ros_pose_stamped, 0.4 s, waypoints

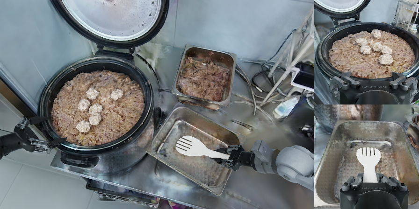R 381 -195 86, 36 58 -73, 85 -53 0, 33. L 418 345 282, 58 -58 -56, -71 -71 0, 102. Camera 95 34 951, 51 -1 -86, -2 -100 0
right_pose: {position: {x: 0.3808, y: -0.1947, z: 0.0857}, orientation: {x: -0.815, y: -0.449, z: -0.320, w: 0.177}}
right_gripper: {position: 0.0333}
left_pose: {position: {x: 0.4176, y: 0.3453, z: 0.2824}, orientation: {x: 0.817, y: -0.338, z: 0.431, w: 0.179}}
left_gripper: {position: 0.1018}

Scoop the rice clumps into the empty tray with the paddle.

right_pose: {position: {x: 0.3799, y: -0.1934, z: 0.0937}, orientation: {x: -0.814, y: -0.451, z: -0.321, w: 0.178}}
right_gripper: {position: 0.0000}
